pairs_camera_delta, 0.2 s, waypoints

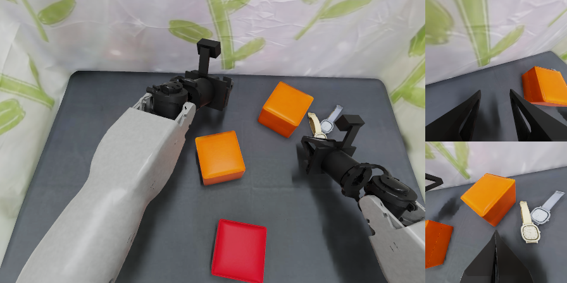R 230 -1 542, -29 -49 82, 94 -2 33, 0. L 22 -147 555, 48 -40 78, 87 34 -35, 53. Base. Camera 552, 1 -39 -92

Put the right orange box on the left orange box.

R: position x=+5 y=-2 z=+3 rotation rx=-0.5 ry=+0.6 rz=+0.9 | L: position x=+13 y=+8 z=+11 rotation rx=-0.1 ry=-0.2 rz=+1.1 grip=+3 | base forward=+0 left=+0 turn_left=+0.0
